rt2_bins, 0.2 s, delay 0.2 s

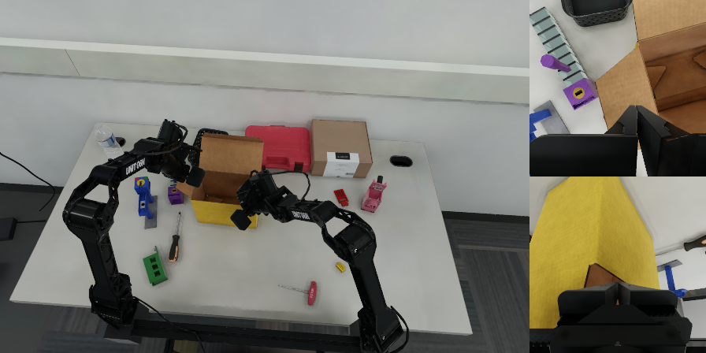R 373 60 187, 36 61 -70, -86 51 0, 0. L 424 266 235, 32 -10 -94, -28 -96 1, 0. Camera -138 -41 1136, 55 3 -84, 9 -100 2

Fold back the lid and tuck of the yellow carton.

0 125 125 136 125 131 129 255 113 126 128 127 122 114 207
